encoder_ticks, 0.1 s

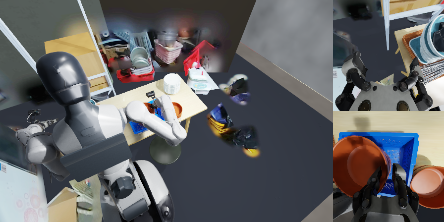R joints -138 -55 138 -124 -27 -16 55, 254 -447 161, 56 17 -81, 10 -99 -13, 28. L joints 84 -85 -117 -118 61 -34 -69, 453 342 238, 79 -22 -58, -26 -96 1, 121. Camera -562 -146 1254, 53 -28 -80, -47 -88 0
477,1419,3621,641,1739,1863,2678,28,3003,1078,716,709,2744,1662,1263,121

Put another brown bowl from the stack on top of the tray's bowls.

470,1426,3671,614,1788,1877,2727,48,3003,1078,716,709,2744,1662,1263,121
